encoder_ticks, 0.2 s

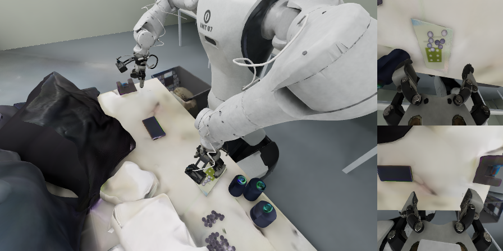R joints -45 -2 26 -124 -4 35 45, 340 -350 164, 35 2 -94, 5 -100 0, 109. L joints -17 -48 63 -118 -81 34 10, 241 251 73, -1 0 -100, 34 -94 -1, 109. Camera 479 511 677, -33 -60 -73, -88 48 1
1541,2021,2342,638,2002,2446,2563,109,1851,1497,2762,705,1131,2438,2160,109

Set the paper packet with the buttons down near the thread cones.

1541,2021,2342,638,2002,2446,2563,110,1795,1498,2750,705,1119,2463,2118,110
